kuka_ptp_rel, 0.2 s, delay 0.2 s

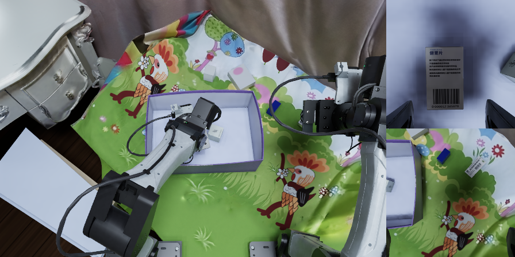R joints -14 76 98 -84 -7 -10, 269 -239 329, 49 0 -87, -2 -100 -1, 98. L joints -28 92 59 -40 -14 -40, 315 73 86, 36 8 -93, 24 -97 0, 62. Camera -33 51 928, 42 0 -91, -1 -100 -1

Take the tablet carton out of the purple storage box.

L: PTP_REL {A1 0.43, A2 2.43, A3 -0.80, A4 3.52, A5 0.01, A6 0.44}
L: GRIP(62.8)
